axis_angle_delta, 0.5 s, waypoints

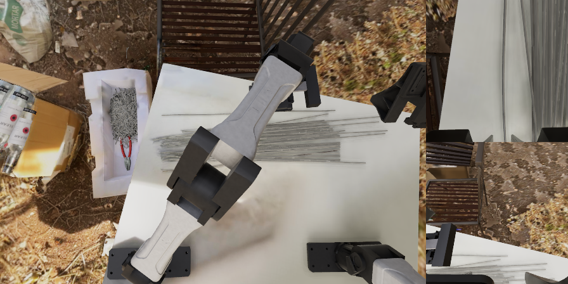R 337 -245 243, 76 2 -65, 3 -100 1, 73. L 397 -18 33, 3 -19 -98, -100 -5 -2, 24. Camera 175 129 642, 20 -6 -98, -1 -100 6

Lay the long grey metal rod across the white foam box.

right rotation: -0.13 0.99 0.06 0.1
left position: -0.2 0.0 -2.0; rotation: 0.32 0.95 0.02 1.6; gripper: 2.5
